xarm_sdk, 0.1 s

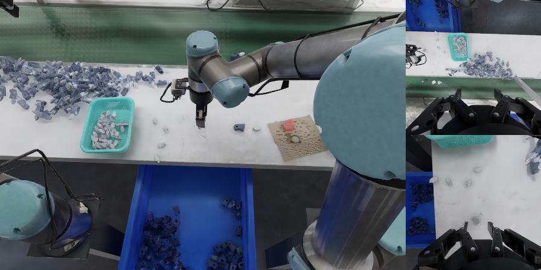R 366 11 48, 0 0 -100, 100 -4 0, 56. L 368 455 425, 47 2 -88, -2 100 1, 88. Camera -118 -16 750, 51 3 -86, 4 -100 -1
right.set_servo_cartesian([366.0, 11.2, 48.5, -180.0, -0.1, 88.0])
right.set_gripper_position(542)
left.set_servo_cartesian([367.5, 455.5, 425.4, 179.6, 28.2, -179.0])
left.set_gripper_position(850)

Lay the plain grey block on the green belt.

right.set_servo_cartesian([366.9, 9.3, 29.6, -179.9, -0.1, 86.7])
right.set_gripper_position(538)
